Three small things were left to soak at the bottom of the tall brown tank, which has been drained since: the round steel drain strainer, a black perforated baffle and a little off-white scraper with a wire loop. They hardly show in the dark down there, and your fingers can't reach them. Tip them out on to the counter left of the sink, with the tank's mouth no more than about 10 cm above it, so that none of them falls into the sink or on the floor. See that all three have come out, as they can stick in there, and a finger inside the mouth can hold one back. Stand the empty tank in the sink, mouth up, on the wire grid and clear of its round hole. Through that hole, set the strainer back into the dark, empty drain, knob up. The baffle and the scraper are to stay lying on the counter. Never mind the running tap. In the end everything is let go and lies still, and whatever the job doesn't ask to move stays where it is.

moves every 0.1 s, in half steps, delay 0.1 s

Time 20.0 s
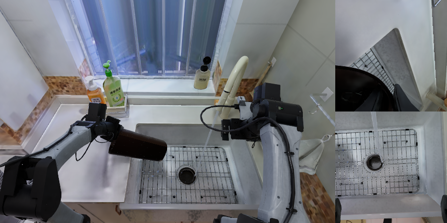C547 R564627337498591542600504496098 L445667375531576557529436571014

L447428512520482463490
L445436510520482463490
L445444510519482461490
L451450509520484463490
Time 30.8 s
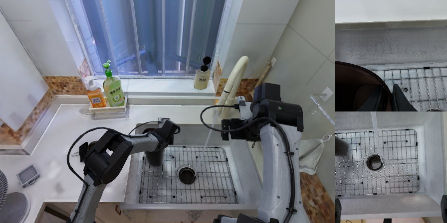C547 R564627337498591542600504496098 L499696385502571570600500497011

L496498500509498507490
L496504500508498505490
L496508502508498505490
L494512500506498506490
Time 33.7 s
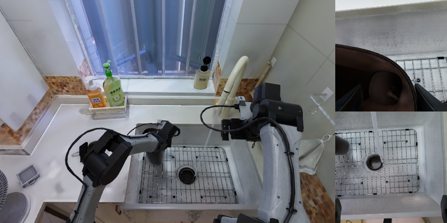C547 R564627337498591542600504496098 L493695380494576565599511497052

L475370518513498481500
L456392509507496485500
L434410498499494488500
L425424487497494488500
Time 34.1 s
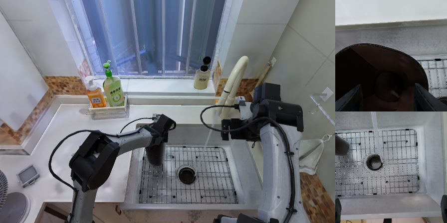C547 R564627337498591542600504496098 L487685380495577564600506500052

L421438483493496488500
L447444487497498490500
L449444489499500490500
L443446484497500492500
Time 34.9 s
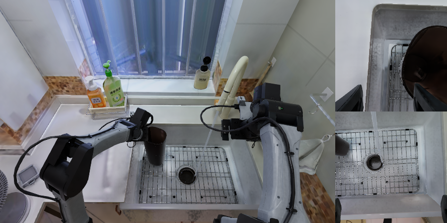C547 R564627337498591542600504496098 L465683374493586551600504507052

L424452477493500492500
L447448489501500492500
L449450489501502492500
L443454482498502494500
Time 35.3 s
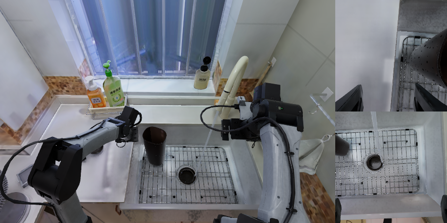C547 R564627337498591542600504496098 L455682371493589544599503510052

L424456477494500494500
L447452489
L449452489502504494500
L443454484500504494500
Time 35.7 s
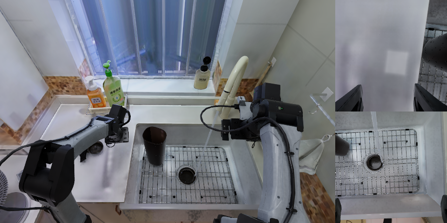C547 R564627337498591542600504496098 L443682367492593535599503513052

L425454481498500494500
L447452491504502496500
L453452493504504496500
L455452493504506496500
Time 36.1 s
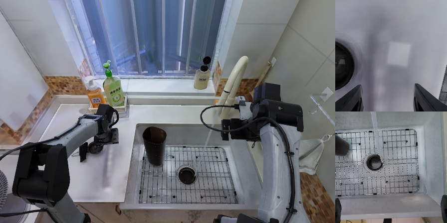C547 R564627337498591542600504496098 L432682362492596527599504516052

L448448495506504496500
L456444503508504497500
L466442508512504497500
L481440517516506497500
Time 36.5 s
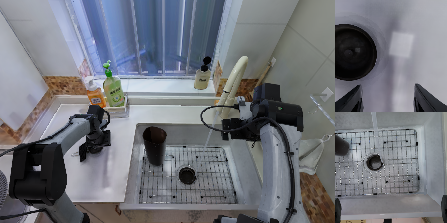C547 R564627337498591542600504496098 L424683358493598519598504517052

L483442517516504497500
L483442517514504499500
L481442517514502499500
L479444517516502499500
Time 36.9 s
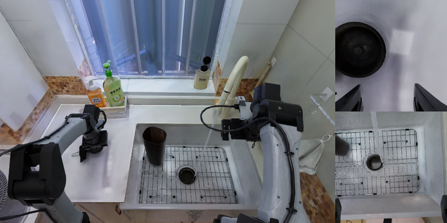C547 R564627337498591542600504496098 L421682358493598518598504517052

L479448515514502499500
L481450513514502499500
L485450517514504499500
L489450519514504499500
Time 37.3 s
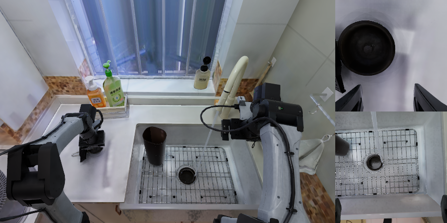C547 R564627337498591542600504496098 L419681357493598517598504518052

L493450520516504499500
L495452520516504499500
L497454520516504499500
L497454520516502499500
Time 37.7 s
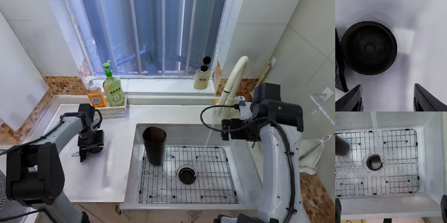C547 R564627337498591542600504496098 L418681357494598516598504517052

L495454518516502499500
L495454518516502499500
L495454518516502499500
L497454518516502499500
L497454518516502499500
L497456518514502501500
L497458516514502501500
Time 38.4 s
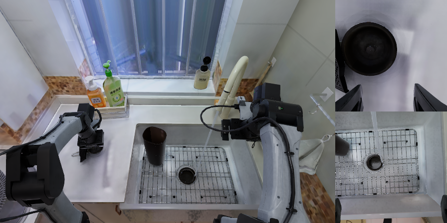C547 R564627337498591542600504496098 L418680357494598517598503517052

L497458516514502501500
L497460514512502501500
L497462512512502501500
L497462514512502501500
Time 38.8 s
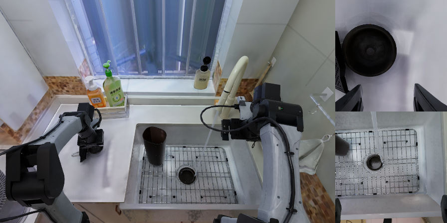C547 R564627337498591542600504496098 L418680358494598518599503517052

L497462512512502501500
L497462512512502501500
L497462512512502501500
L497462512512502501500
L497462512512502501500
L497466510512500499500
L498480506508500499500
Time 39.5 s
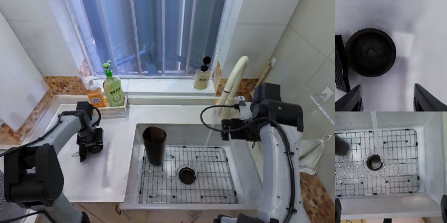C547 R564627337498591542600504496098 L418676359494597522599503516052

L500492502
hold
hold
L485510493499500488494
L467520484497500478494
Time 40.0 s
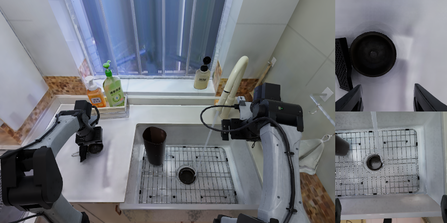C547 R564627337498591542600504496098 L417675359494597523599502517051

L450534473496500468500
L450548465493502460500
L470554466492506464500
L476566464487510461500
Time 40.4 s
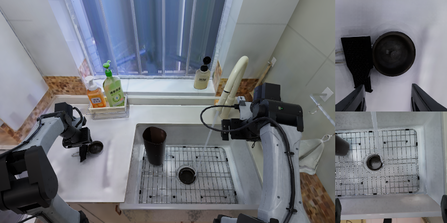C547 R564627337498591542600504496098 L405676356507596525597487522047

L475572458485510455500
L476566464487508459500
L480560477494508464500
L491550491500510470500
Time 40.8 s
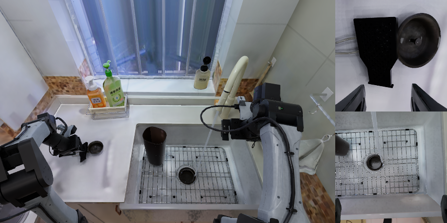C547 R564627337498591542600504496098 L398685350525595519593471523047

L491548493500508472500
L498540494499506478500
L508536501499504484500
L516536505499504488500
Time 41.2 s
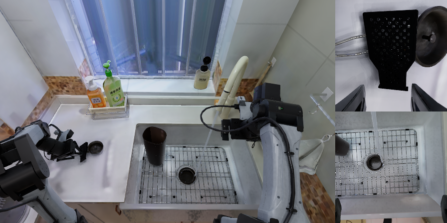C547 R564627337498591542600504496098 L396689349534592519590463521047

L518538503497502490500
L518538501495502490500
L522540497493502490500
L526544496493502490500
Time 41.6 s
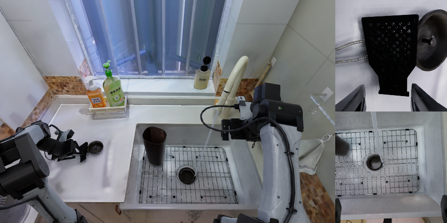C547 R564627337498591542600504496098 L396690350534592520590462520047

L528546496493502490500
L529548490491500489500
L529546488489500489500
L529540488489500489500
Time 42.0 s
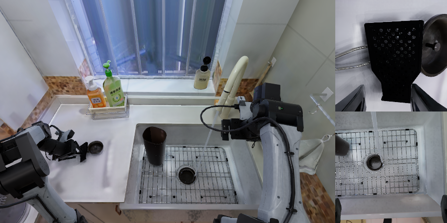C547 R564627337498591542600504496098 L395692351534592521590462519047

L527536488489500489500
L527536488489500491500
L527536488491500491500
L527536488491500491500
L527534486489500489500
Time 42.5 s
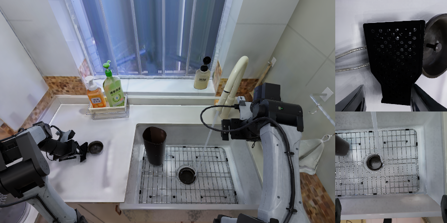C547 R564627337498591542600504496098 L396693351534592521590462519047

L525532486489500489500
L525532488489500491500
L525532488489500491500
L525532488489500491500
L525532488489500489500
L525532488489500491500
L521526489491500491500
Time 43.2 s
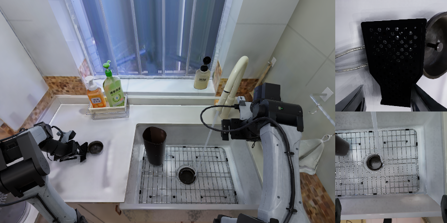C547 R564627337498591542600504496098 L396694351535591520590461519047

L519522489493498492500
L517522489493498492500
L517522489493498492500
L515518491493498492500
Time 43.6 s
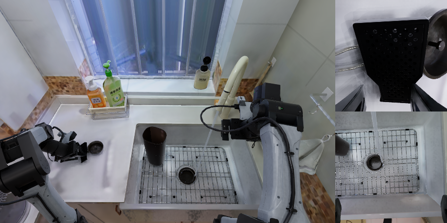C547 R564627337498591542600504496098 L397694351535591520590461519047

L517518491493500492500
L515520491493498492500
L515520491493498492500
L515518491493498492500
L515520491494500494500
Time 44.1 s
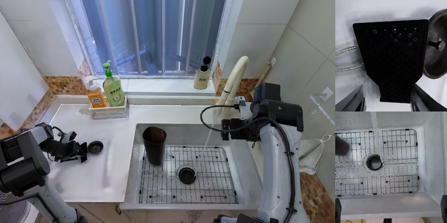C547 R564627337498591542600504496098 L397694351536591520590461519047

L515518491494500494500
L515520491493500492500
L515518491493498492500
L516492495494498502481
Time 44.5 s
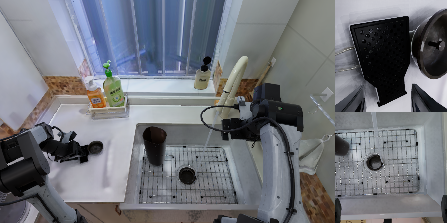C547 R564627337498591542600504496098 L397694351536591520590461519047

L516464497495500512481
L516440507498500526491
L511420517505500538500
L516438531505498544500
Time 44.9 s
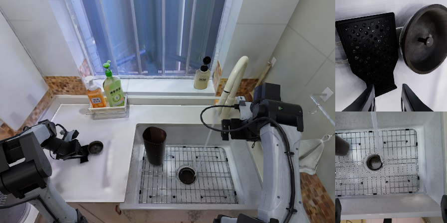C547 R564627337498591542600504496098 L400688351528594518593469517028

L520466535503496544500
L526492536501492544500
L524502534501490546500
L526512528499490546500
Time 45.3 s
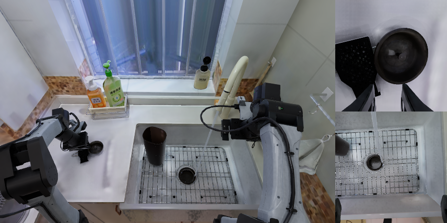C547 R564627337498591542600504496098 L407684359508597522598489513028

L526520522499488544500
L511538509498488534500
L496552496495488522500
L489560485493490515500
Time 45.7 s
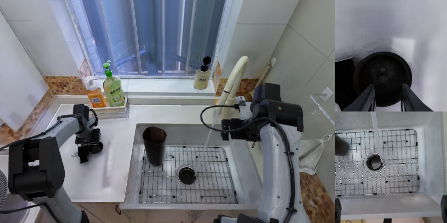C547 R564627337498591542600504496098 L412686365492596525599504513028

L489556485491490511500
L493554482490492507500
L495548484492494505500
L497546484492496505500
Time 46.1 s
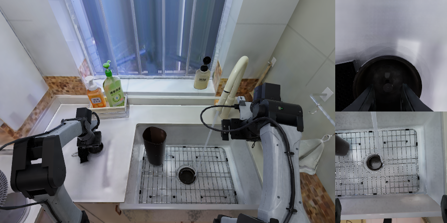C547 R564627337498591542600504496098 L411691364489596525598507516028

L497540484492496503500
L497540484490496503500
L497540484492496503500
L499544486492496503500
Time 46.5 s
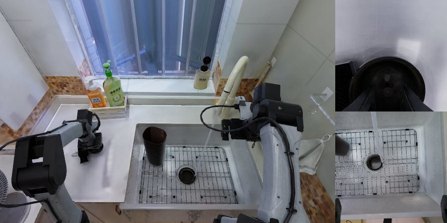C547 R564627337498591542600504496098 L411694364489596525598507516028

L499542484492496503500
L499538484492496503500
L497532482492496503500
L497528484492496503500
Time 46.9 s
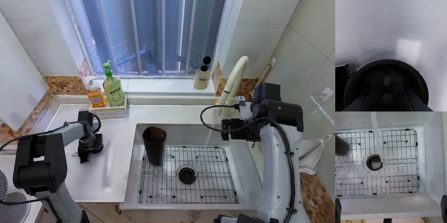C547 R564627337498591542600504496098 L411696364489596525598507516028

L499526484492496503500
L499526486492498503500
L499526486492496503500
L499526486492496503500
L499526486492496503500
L497524486492496503500
L497524486492496503500
L497520486494498502500
L499516488
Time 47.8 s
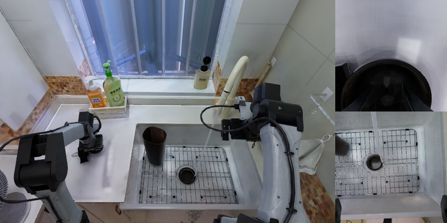C547 R564627337498591542600504496098 L410697364489597523598507517028

L499516488
L499516488
L497516488
L497516488
L499516488
L499516488
L499516488
L499516488
L499516488
L499516488496498502472
L499514488496498502472
L499512490496498502490
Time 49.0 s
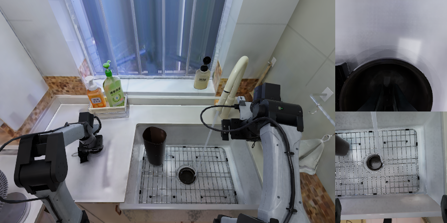C547 R564627337498591542600504496098 L410697364488597523598508517011

L499512490496498502490
L499512490496498502490
L499512490
L499512490
L499484490
L499454488
L515418487498504502490
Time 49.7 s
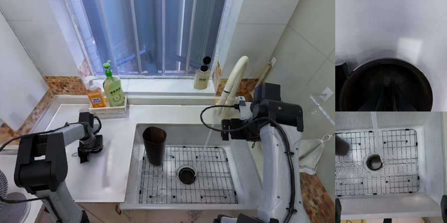C547 R564627337498591542600504496098 L410697362488597520598509517011

L532386496504508502490
L553388509516516501490
L567408510520520501490
L572436493514520499490
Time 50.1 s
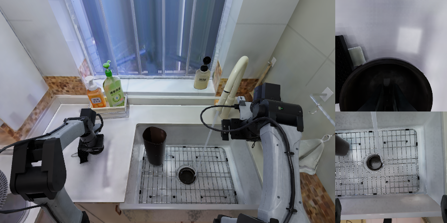C547 R564627337498591542600504496098 L416687358489598517599509511011

L577460479508520497490
L578476469506520498490
L582484462504522498490
L556484474504514498490
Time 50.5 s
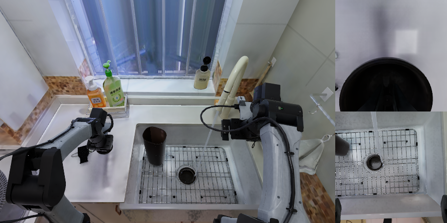C547 R564627337498591542600504496098 L431684354492598520600508496011

L555482476506514496490
L562482474506514496490
L576484467506520496490
L559482478506514496490
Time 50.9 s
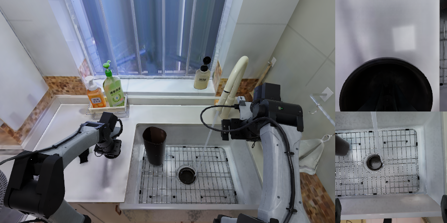C547 R564627337498591542600504496098 L440684349495598520599508488011

L557484480506512496490
L565486478506514496490
L578486469506518496490
L555484480508514495490
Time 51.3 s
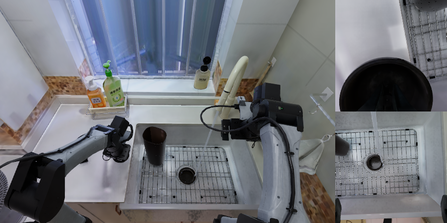C547 R564627337498591542600504496098 L450685345497598520597507477011

L555486484508512493490
L563490484508514493490
L579496477506518494490
L557496482504514496490
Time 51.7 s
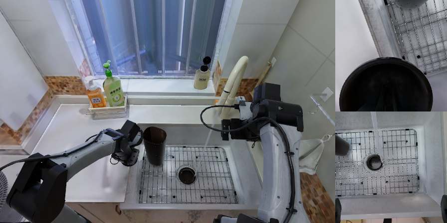C547 R564627337498591542600504496098 L461685341501598521594506468011

L555504484502512496490
L565514486502514496490
L579524483500518496490
L557518486500514498490
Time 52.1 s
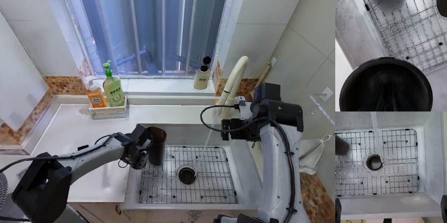C547 R564627337498591542600504496098 L471687338505597523591505458011

L556520492500512498490
L566522500502514496490
L580532497500518496490
L562516504502514496490
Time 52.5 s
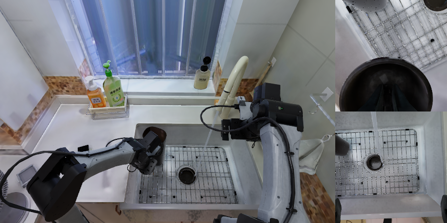C547 R564627337498591542600504496098 L480693335506598520587505450011

L565512512504512494490
L573518517505514492490
L585532516503518492490
L563522510502514494490
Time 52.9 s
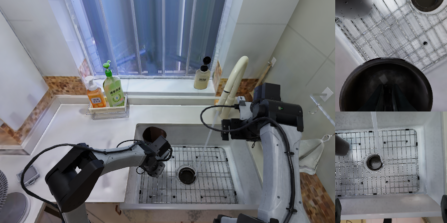C547 R564627337498591542600504496098 L489699335507598520583505444011

L561522512502514494490
L571524517503516492490
L586538520501520492490
L563526512500518494490
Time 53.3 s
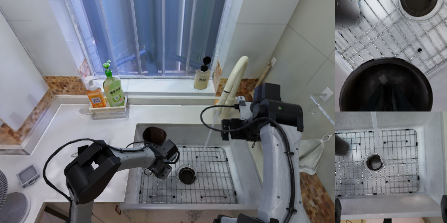C547 R564627337498591542600504496098 L497706336509598520579505440011

L561528516502518494490
L568530524503518492490
L580542529501520492490
L559530516500516494490
